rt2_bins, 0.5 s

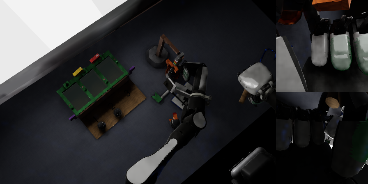R 240 -288 90, 5 25 -97, -96 28 3, 19, tips 29 95 69, 32 49 73, 19 75 5, 35 73 -7, 50 72 -24. L 464 -141 44, 63 15 -77, 22 -98 -1, 27, tips 39 -104 66, 38 -52 69, 19 -76 8, 34 -74 -5, 46 -74 -24. Camera 274 178 1218, 17 -14 -97, -62 -78 0

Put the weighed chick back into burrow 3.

0 128 128 128 128 128 128 255 128 128 128 128 128 128 128 128 128 128 128 128 128 128 128 118 137 150 127 128 130 255 128 128 128 128 128 128 128 128 128 128 128 128 128 128 128
